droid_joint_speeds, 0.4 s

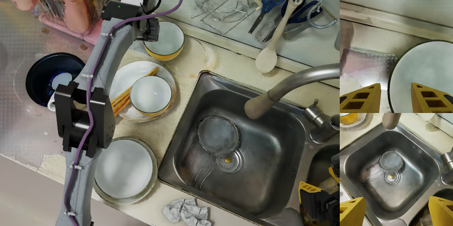R joints -59 56 60 -90 -46 -84, 166 -276 225, 64 32 -70, 45 -89 0, 63. L joints -11 145 137 -52 -1 -5, 597 117 89, 50 -9 -86, -10 -99 4, 29. Camera 69 22 809, 35 1 -94, 6 -100 1

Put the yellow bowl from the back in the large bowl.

[0.00, 0.00, 0.00, 0.00, 0.00, 0.00, 0.31, 0.00, -0.01, -0.10, 0.09, 0.00, 0.00, 0.68]
